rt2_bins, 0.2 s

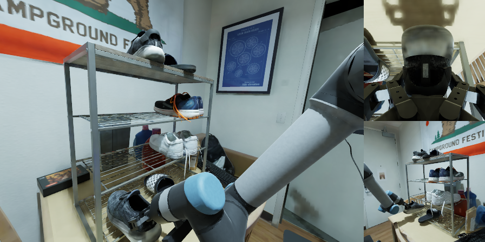R 577 181 140, 73 -1 -68, 2 100 1, 70. Camera 260 416 515, 62 -77 -16, -77 -63 6

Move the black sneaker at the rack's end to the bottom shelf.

0 156 127 121 127 121 128 163
